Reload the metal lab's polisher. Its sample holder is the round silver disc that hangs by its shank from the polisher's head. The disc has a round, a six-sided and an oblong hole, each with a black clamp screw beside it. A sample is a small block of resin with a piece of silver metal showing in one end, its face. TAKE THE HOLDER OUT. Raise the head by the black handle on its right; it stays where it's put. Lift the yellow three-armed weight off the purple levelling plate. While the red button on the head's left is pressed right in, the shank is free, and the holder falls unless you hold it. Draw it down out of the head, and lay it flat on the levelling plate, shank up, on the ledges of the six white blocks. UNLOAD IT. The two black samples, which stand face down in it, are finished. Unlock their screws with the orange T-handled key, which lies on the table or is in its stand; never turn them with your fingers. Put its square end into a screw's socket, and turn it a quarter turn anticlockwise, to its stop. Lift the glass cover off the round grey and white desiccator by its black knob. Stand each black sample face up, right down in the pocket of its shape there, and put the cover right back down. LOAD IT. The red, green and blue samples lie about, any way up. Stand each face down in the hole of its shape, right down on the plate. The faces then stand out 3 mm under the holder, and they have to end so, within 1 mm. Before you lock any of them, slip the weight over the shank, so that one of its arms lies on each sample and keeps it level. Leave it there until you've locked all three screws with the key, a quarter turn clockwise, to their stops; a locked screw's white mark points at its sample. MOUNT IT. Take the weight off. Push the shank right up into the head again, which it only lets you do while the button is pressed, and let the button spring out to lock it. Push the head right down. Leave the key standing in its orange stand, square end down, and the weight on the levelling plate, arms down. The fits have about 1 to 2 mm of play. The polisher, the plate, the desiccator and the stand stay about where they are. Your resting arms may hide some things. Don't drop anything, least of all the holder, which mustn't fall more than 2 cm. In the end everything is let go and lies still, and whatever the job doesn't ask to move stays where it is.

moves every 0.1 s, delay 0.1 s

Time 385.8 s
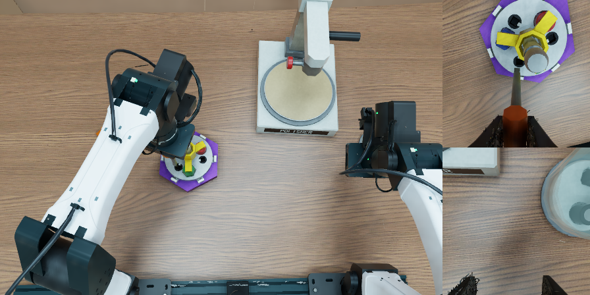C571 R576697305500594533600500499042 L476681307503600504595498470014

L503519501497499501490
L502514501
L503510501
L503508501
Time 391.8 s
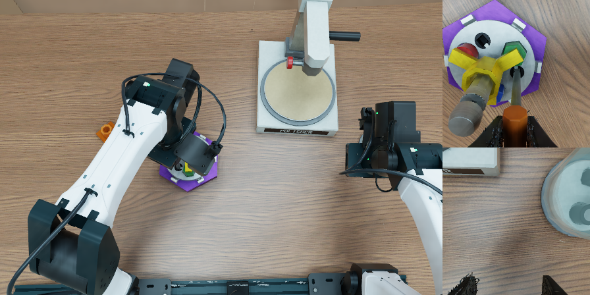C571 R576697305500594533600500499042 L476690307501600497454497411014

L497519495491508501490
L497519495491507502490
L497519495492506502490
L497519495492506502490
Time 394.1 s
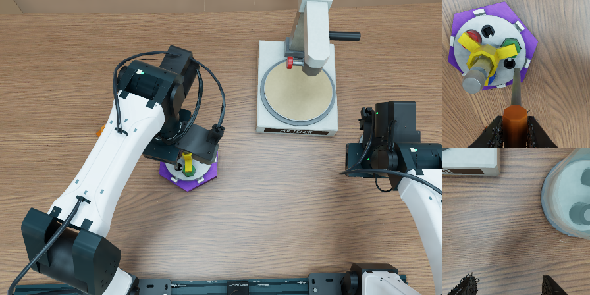C571 R576697305500594533600500499042 L477678302501600495486495401014

L497487465503451499490
L499491473502447499490
L501494484501445499490
L504495491501444500490
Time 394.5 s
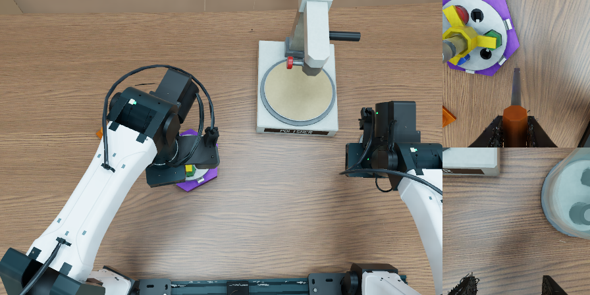C571 R576697305500594533600500499042 L477676292502600496533496406014

L507494500502444500490
L509493506502444500490
L511494515503444500490
L515494524503444499490
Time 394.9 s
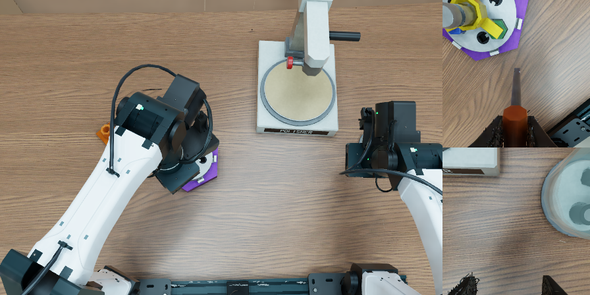C571 R576697305500594533600500499042 L480677292503600497577496436014

L518493531503446499490
L519492534503448500490
L519492535503452500490
L518493534503456500490
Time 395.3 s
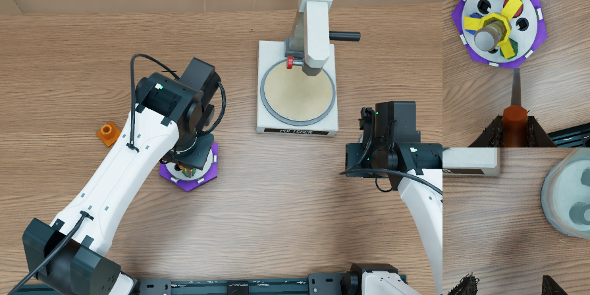C571 R576697305500594533600500499042 L487677302503600499598497481014

L514495531503462500490
L512498527503468501490
L507504518502477501490
L504508512502485501490
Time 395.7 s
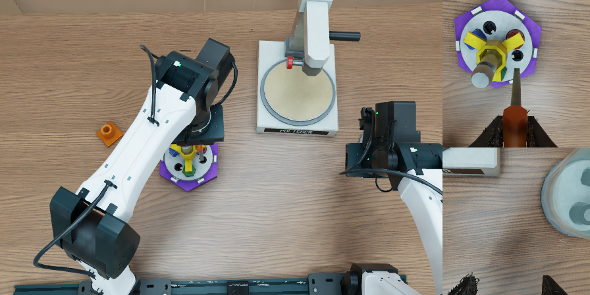C571 R576697305500594533600500499042 L492680310503600500599497515014

L501511508503492501490
L499516503501496502490
L496515499500498503490
L496509499
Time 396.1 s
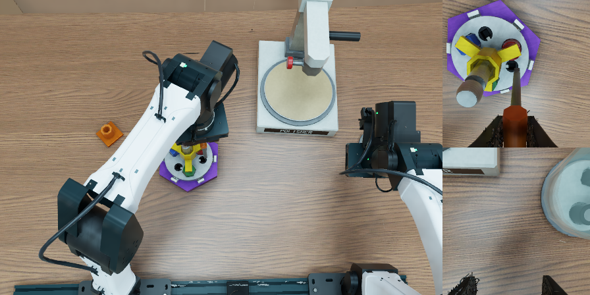C571 R576697305500594533600500499042 L493685312503600501598496522014

L497503500
L497498500
L497496501
L497495501
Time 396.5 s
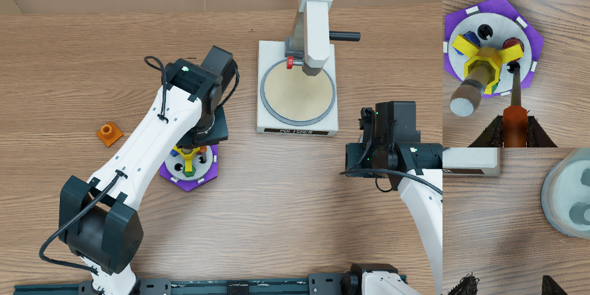C571 R576697305500594533600500499042 L493687312503600500597497522014

L497495502
L497495502
L497495502
L497495502
L497495502
L498495501
L499495501
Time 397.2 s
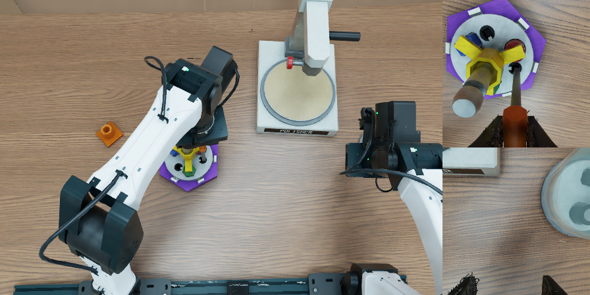C571 R576697305500594533600500499042 L492687312502600501598498522014

L500495500
L500495500
L500495500
L500495500
L500495500
L500495500
L500495501
L501495501
L501495502
L501495502
L501495502
L501495502
L501495502
L501496502
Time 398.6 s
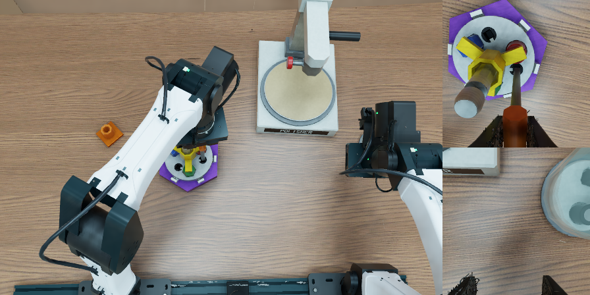C571 R576697305500594533600500499042 L492687312501600502598499522014

L500497501
L500497500
L500497500
L499500499
L498502499499500500490
L498503498
L498503498
L498503499
L498503498
L498503498
L498503498
L498503498
L498503498
L498503498
L498503498
L499503498
L499502498
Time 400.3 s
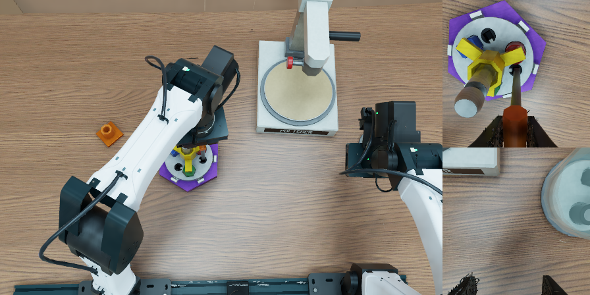C571 R576697305500594533600500499042 L492686312501600502598498522014

L500502499
L500502499
L500502499
L500502499
L500502499
L500502499
L500502499
L500502499
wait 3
L500504499
L499507499
L499506500
L500505500
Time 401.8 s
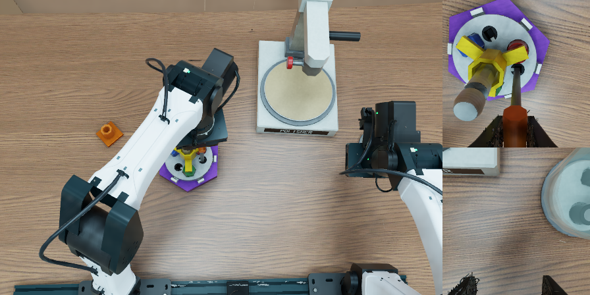C571 R576697305500594533600500499042 L492688312500600501598499522014

L500505500
L500504500
L500502500
hold
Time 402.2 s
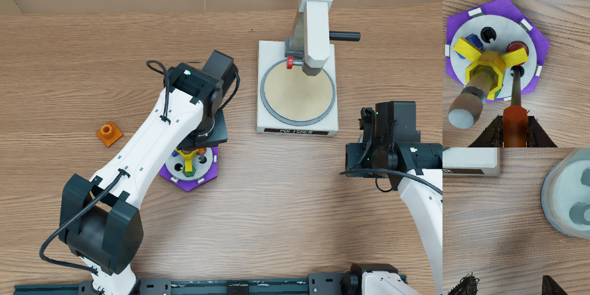C571 R576697305500594533600500499042 L492689312500600501598499522014

hold
L498512496496500502490
L496523492492500504490
L497521493492511503490
L497521493492522503490
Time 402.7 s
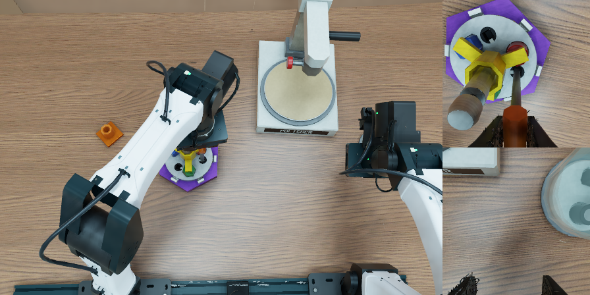C571 R576697305500594533600500499042 L492690312501600501598499520014

L497521493492535502490
L497521493492543502490
L496521493492551502490
L496521492492556502490
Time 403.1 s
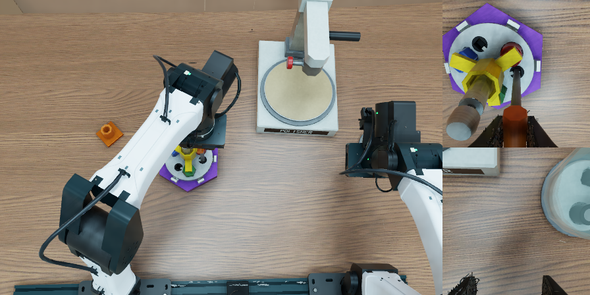C571 R576697305500594533600500499042 L492690311501600501599499485014

L496521492492561502490
L495521492491563502490
L495521493491564502490
L495521494492564501490
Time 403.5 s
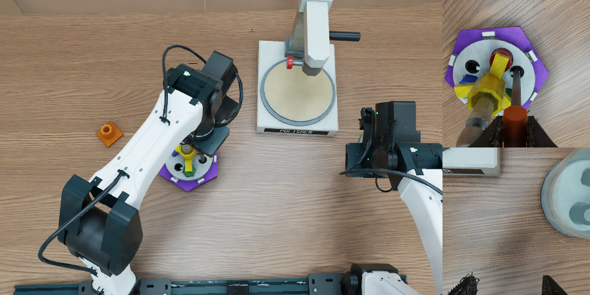C571 R576697305500594533600500499042 L491690311502600500574498432014

L495521495492561501490
L494521494492558502490
L494521495492551502490
L494521495492547502490
